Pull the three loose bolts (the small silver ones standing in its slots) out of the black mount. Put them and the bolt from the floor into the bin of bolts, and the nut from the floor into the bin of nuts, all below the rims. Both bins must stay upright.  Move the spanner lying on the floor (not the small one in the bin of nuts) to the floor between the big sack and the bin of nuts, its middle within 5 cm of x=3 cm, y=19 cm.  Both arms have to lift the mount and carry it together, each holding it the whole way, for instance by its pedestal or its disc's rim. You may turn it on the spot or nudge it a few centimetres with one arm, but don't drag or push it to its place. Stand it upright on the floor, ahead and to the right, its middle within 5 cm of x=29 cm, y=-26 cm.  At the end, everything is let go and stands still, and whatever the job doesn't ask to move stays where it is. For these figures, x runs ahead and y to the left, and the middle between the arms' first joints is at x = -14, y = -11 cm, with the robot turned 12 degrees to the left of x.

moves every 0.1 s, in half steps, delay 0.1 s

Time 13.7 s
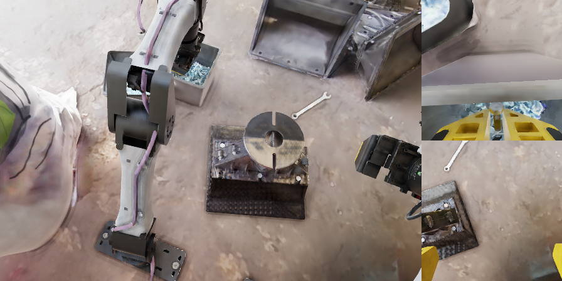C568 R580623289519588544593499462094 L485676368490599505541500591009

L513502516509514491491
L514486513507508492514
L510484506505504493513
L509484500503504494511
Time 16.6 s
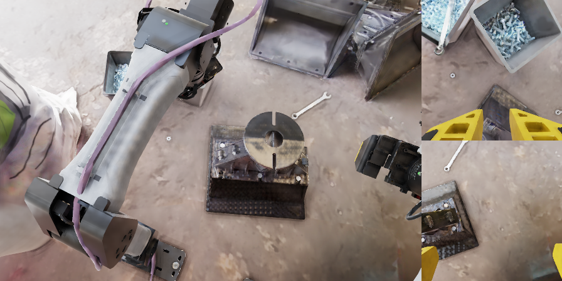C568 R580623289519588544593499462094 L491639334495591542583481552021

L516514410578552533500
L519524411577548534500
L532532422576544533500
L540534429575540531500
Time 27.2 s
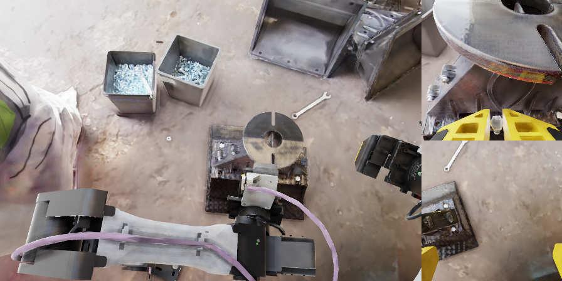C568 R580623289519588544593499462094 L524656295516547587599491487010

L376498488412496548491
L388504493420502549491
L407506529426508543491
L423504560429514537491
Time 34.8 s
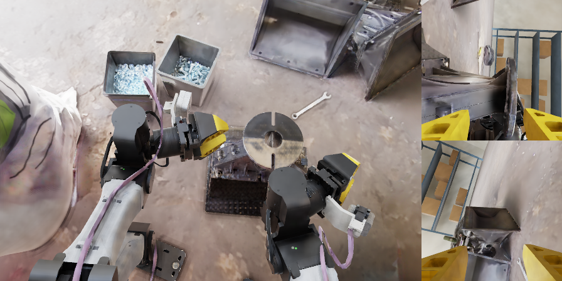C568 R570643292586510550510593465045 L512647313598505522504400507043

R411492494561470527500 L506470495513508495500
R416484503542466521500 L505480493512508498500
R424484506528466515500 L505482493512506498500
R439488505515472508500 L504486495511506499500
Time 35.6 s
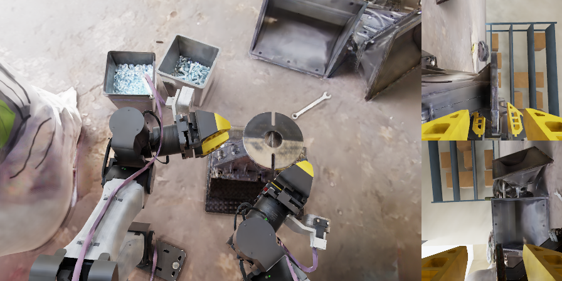C568 R547641293565500576499600501045 L512643312598501518500400502043

R496506500495496496500 L499498503
R496504500
R496506500495498496500
R497506499
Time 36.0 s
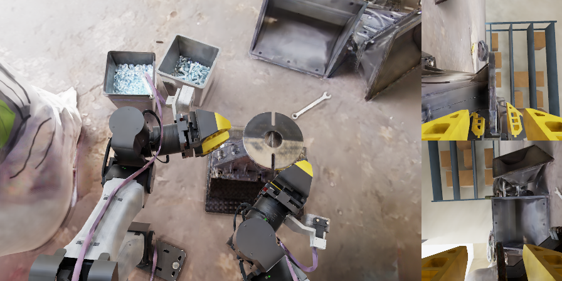C568 R547641293564500576499600501045 L512643312598501518500400501043

R498506501
R500506500
R500504500
hold
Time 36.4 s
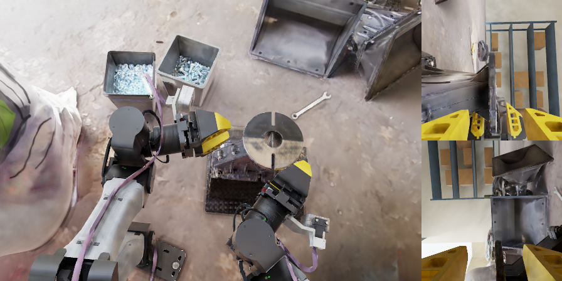C568 R546641293564500577500600500045 L512643312598501518500400501043

hold
hold
hold
R495502512503500501487 L522502504500498500488
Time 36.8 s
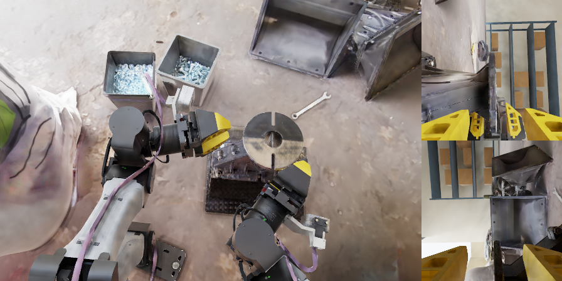C568 R546642293564500577501600499045 L512643312598501518500400501043

R491504525503498501487 L545506508499498503488
R488502533504498503493 L557506511501496502493
R489496535505498504500 L554502517503492501500
R494484523508500507500 L533502519503490501500
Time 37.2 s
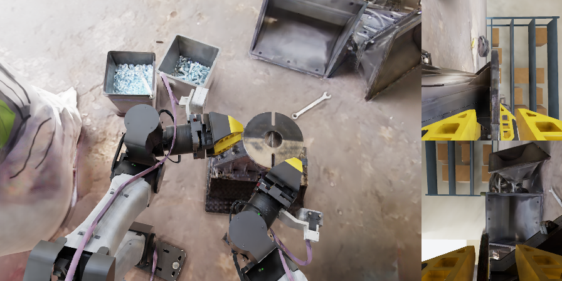C568 R544645297563501578504600495033 L520644311599502514501400503032

R497478515511500508500 L514498518504490500500
R500480509511500508467 L500494513506490499468
R501480506511502508467 L499494507506494499468
R502494504501502502487 L500496504506496499488
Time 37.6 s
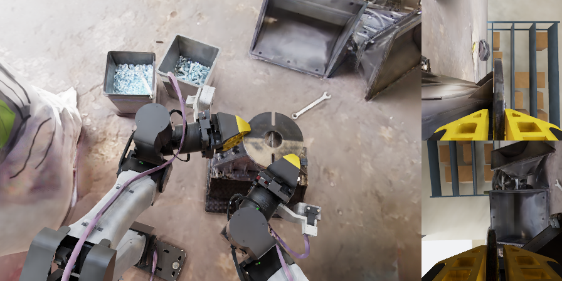C568 R543642299563499578500600501008 L522643313599501517501400501008

R504502503497502499493 L499504503500496500493
R504502503497502499493 L501502502498496501493
R504502503497502499493 L501502502498496501493
R503502501
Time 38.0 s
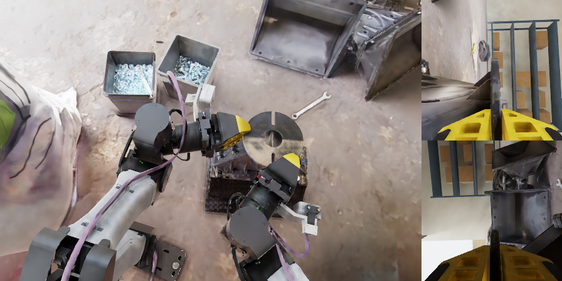C568 R543642299563499578500600500008 L522643313598502517502400500008

R503502501
hold
hold
L499504503
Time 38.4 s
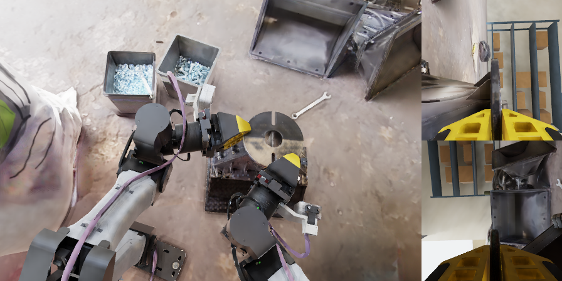C568 R544642299563500578500600500008 L523643313598502518502400500008

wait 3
R505478504 L502480504
R505454506 L505456506
R512432510 L510432511
R513412511 L513410511
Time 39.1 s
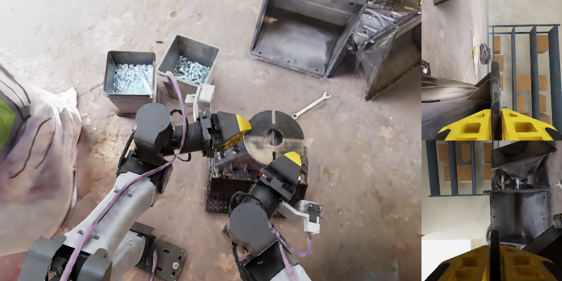C568 R544640300562501578501600499008 L523642314598503520503400502008

R531418520502494499492 L529416516504498498493
R546432528502488499492 L540428520504492498493
R561452536502482499492 L556450525504486498493
R568464543504480498492 L561462531504484495493
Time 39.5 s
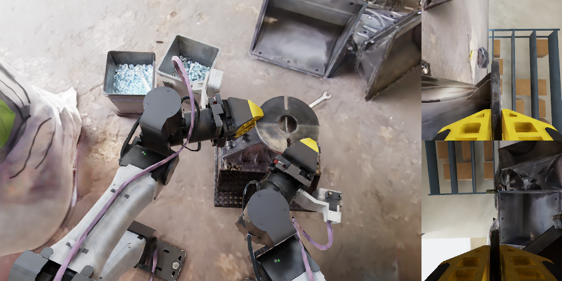C568 R550631303560502580500600498008 L528633317597504524504400503008

R546470532504484498492 L544468524506488495493
R546466532507484496492 L544464524508488494493
R556456534512482496492 L551454525514486493493
R547448530513486495492 L544446520516490492493
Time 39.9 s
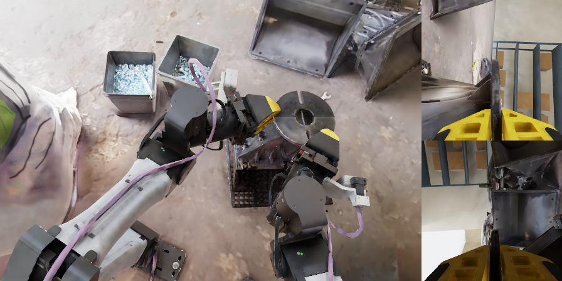C568 R559634309552507585497600493008 L536636320594509532506401509008

R552442527516484492492 L552440518519488488493
R561434527519482490492 L558434515520486487493
R551428521521486489492 L552428513524492485493
R553424520523484488492 L553426511524488485493
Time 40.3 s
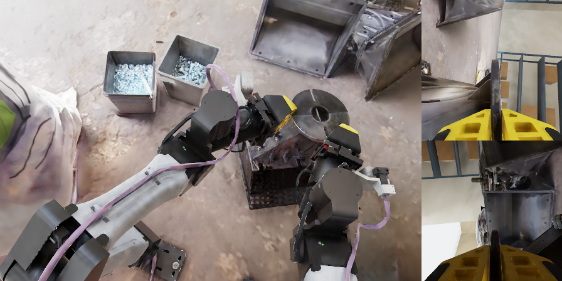C568 R569637313545512589494599489008 L545638322591513540509401512008

R558424519524480485492 L557428506524484485493
R577426518524474485492 L574430500526480484493
R584428515524472485493 L582434498524476485493
R554426512523478483493 L555434501523484483493
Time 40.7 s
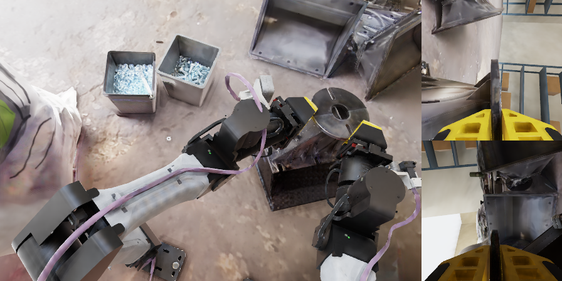C568 R580638315535513593492599489008 L555638322586514549510401511008

R555428510523478483493 L555438496523484483493
R563428508523476483493 L563440492523482483493
R581430505524474485493 L583440486522478486493
R585430503524472485493 L587442486522476486493
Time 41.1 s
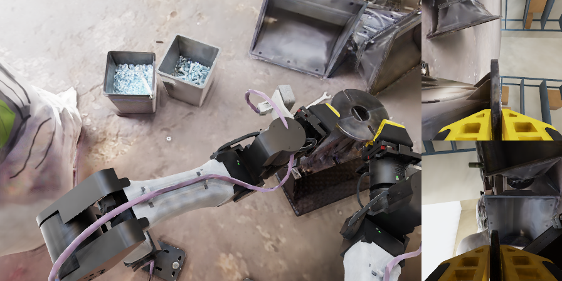C568 R590638315523512596493599490008 L565638319579513560509401511008

R574434504524472485493 L577446487522476486493
R565438504523472483492 L568450487520478487493
R545450504521482484492 L549464495519486485493
R530462502518488484493 L536476499518494486493
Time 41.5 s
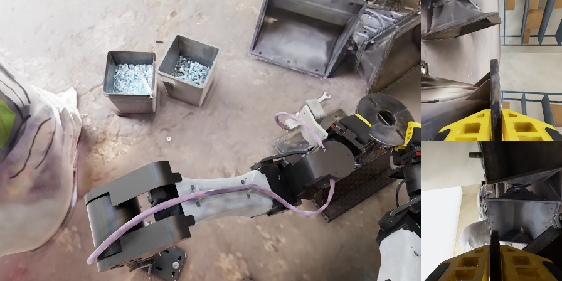C568 R603639315510509599493599492008 L577639316570512570509401508008

R517474502518496484493 L522488504516500487493
R513484502515498485493 L516498505514504488493
R508482503514500488492 L514496506512504489493
R505488502512502489492 L511500503511506490493
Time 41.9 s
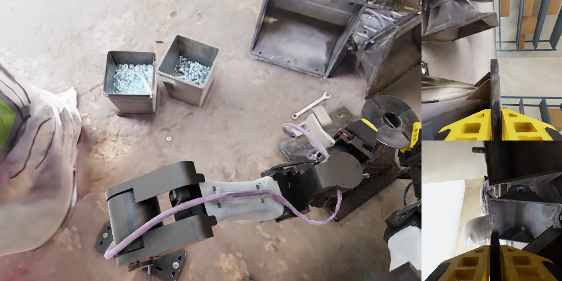C568 R605641316506505600495600495008 L580640315568508573506400505008

R506494499511502490493 L511504503510508493493
R504500500510502493493 L509508504508508494493
R504502500508502494493 L511512503506508495493
R504504500506502495493 L513512502504508495493
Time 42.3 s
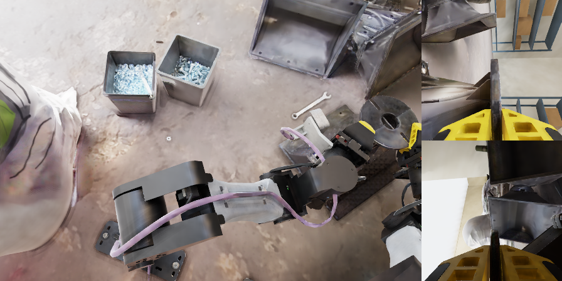C568 R605641316506502600497600498008 L579642315568505574504400503008

R504508500504502495493 L513514502505508497493
R504514500 L513520502504508498493
R506516499 L513522502504510498493
R506516499 L513520502502510499493
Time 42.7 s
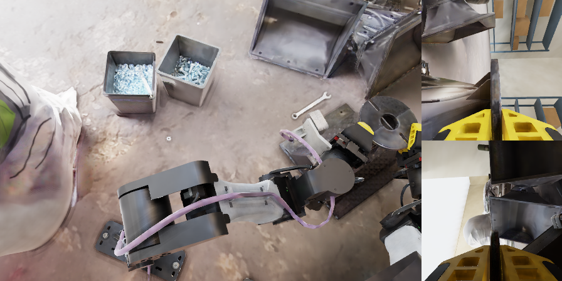C568 R605642316505501600499600499008 L579643315567503574502400501008

R506514499 L513518502501510502493
R505514497 L513516502501510502493
R505514497 L513516502501510502493
R505514497 L513516502501510502493
R506514499 L513516502501510502493
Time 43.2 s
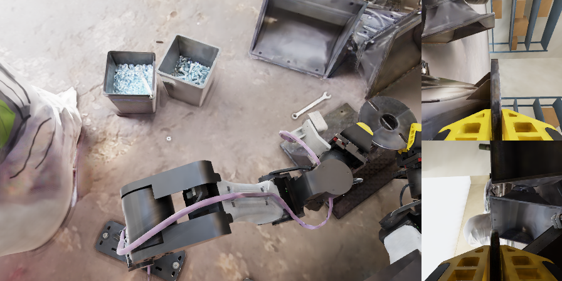C568 R605642316505500600500600500008 L579643315567502574502400501008

R506514499 L511514503501508502493
R504512498 L510512502499508503493
R504512498 L509512500500508504493
R504512498 L510512502500508504493
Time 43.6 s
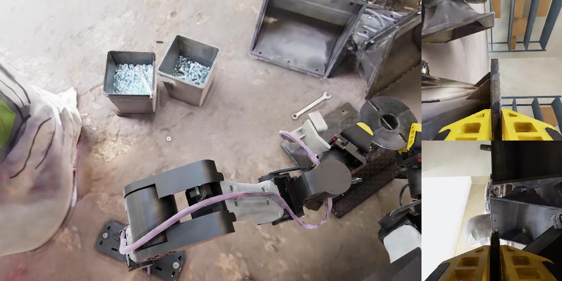C568 R605642316506499600501600501008 L580644315568501574501400500008

R502510499497504504518 L507510501500508504519
R502508499497504504518 L505508502500508504519
R500502500499502503515 L501506502500506504515
R499486503 L498496496
R523486501501516497500 L471492488
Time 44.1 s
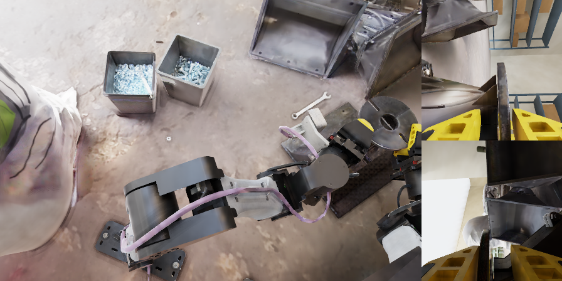C568 R605644316507501600499600499025 L580645317570502572503400501025

R548486502501530497500 L442492485
R564484505500538496495 L435488484503502505500
R572482508501540493495 L444490489504506512500
R572476521500520478500 L463486490508520528500
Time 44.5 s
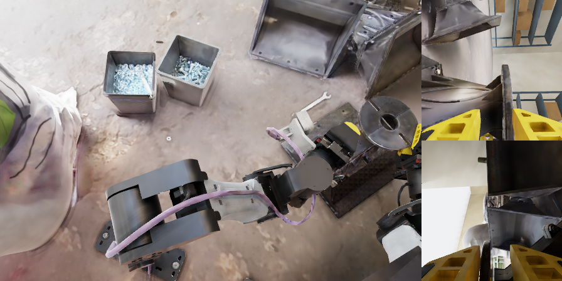C568 R610644316516501599499600499023 L573647315571505570505400502025

R568468530498500462500 L469482489512532541500
R553450537501480445500 L469484484516546557500
R536442533503468433500 L470498477517554570500
R509452527502458427500 L464514474516560578500
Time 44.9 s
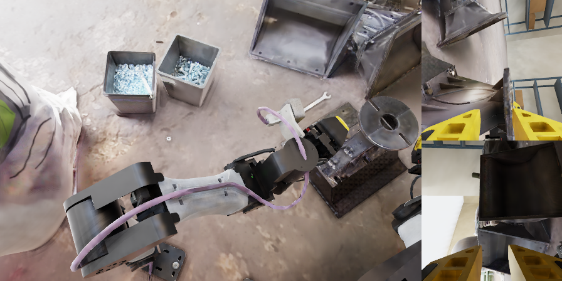C568 R621647320520504598509599494021 L567645317577517561523403497025

R492464520500452423500 L455520470518564581500
R483472511499448417500 L425536469518566581500
R480476506498442411500 L401548471517568584500
R479486502499440408500 L374560471516570582500
